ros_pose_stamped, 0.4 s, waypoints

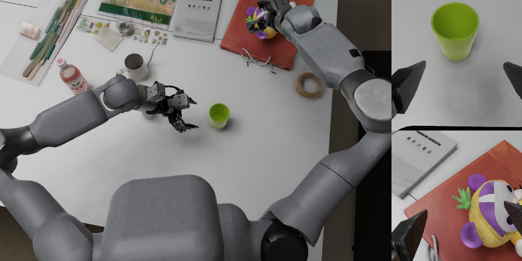R 758 -310 169, 65 20 -74, 46 -87 17, 88. L 420 -66 118, 2 -70 -71, -100 -1 -1, 85. Camera 22 -45 1159, 31 -1 -95, -7 -100 -1
right_pose: {position: {x: 0.7581, y: -0.3101, z: 0.1688}, orientation: {x: -0.897, y: -0.252, z: -0.362, w: 0.008}}
right_gripper: {position: 0.0876}
left_pose: {position: {x: 0.4203, y: -0.0657, z: 0.1180}, orientation: {x: 0.657, y: -0.651, z: 0.274, w: 0.263}}
left_gripper: {position: 0.0848}

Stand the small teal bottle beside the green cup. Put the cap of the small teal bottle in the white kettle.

right_pose: {position: {x: 0.6605, y: -0.2136, z: 0.1591}, orientation: {x: -0.861, y: -0.279, z: -0.419, w: 0.070}}
right_gripper: {position: 0.0807}
left_pose: {position: {x: 0.4555, y: -0.0112, z: 0.1387}, orientation: {x: 0.502, y: -0.824, z: 0.152, w: 0.214}}
left_gripper: {position: 0.0718}
